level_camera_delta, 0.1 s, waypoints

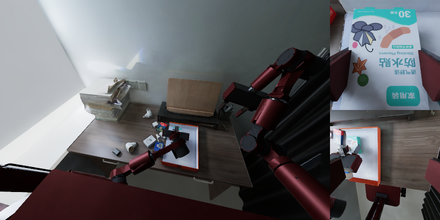R 331 394 427, -23 96 16, 95 26 -18, 92. L 81 672 485, 13 79 61, 98 0 -20, 59. Base. Head 10 42. Camera 704, 0 67 74, 100 0 0

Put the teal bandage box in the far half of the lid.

R500500499500500500500 L500501499500499500522 B500500500 E499499
